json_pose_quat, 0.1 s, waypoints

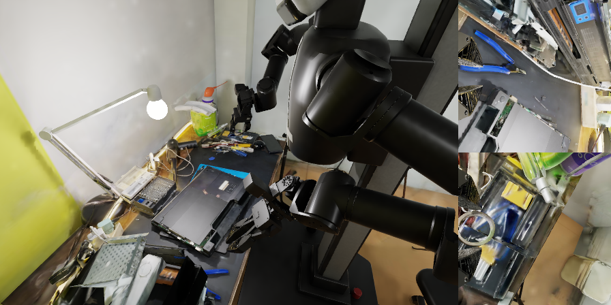R 334 -343 65, 19 -37 -91, -90 -43 -1, 47. L 190 303 100, 63 35 -69, 36 -92 -14, 22. Camera 85 662 717, 23 -76 -61, -96 -29 0
{"right": {"position": [0.334, -0.343, 0.065], "rotation": [0.109, 0.827, -0.521, 0.183], "gripper": 0.047}, "left": {"position": [0.190, 0.303, 0.100], "rotation": [0.134, -0.908, -0.142, -0.370], "gripper": 0.022}}

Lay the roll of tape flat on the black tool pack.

{"right": {"position": [0.311, -0.359, 0.057], "rotation": [0.108, 0.836, -0.505, 0.186], "gripper": 0.002}, "left": {"position": [0.191, 0.302, 0.100], "gripper": 0.023}}
